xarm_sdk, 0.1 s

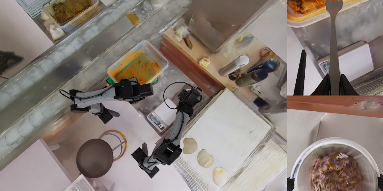R 536 -116 107, 62 8 -78, 14 -99 1, 77. L 271 86 254, 25 -7 -97, 91 -32 26, 13. Camera 183 -34 1027, 13 14 -98, 74 -68 0
right.set_servo_cartesian([536.4, -116.2, 106.8, 179.5, -38.5, 8.3])
right.set_gripper_position(670)
left.set_servo_cartesian([270.7, 86.0, 254.0, 165.1, -0.8, 71.0])
left.set_gripper_position(112)

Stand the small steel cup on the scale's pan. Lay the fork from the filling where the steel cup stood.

right.set_servo_cartesian([496.0, -114.5, 105.3, 179.4, -37.8, 8.5])
right.set_gripper_position(585)
left.set_servo_cartesian([292.5, 82.6, 250.1, 165.0, -5.4, 60.7])
left.set_gripper_position(0)
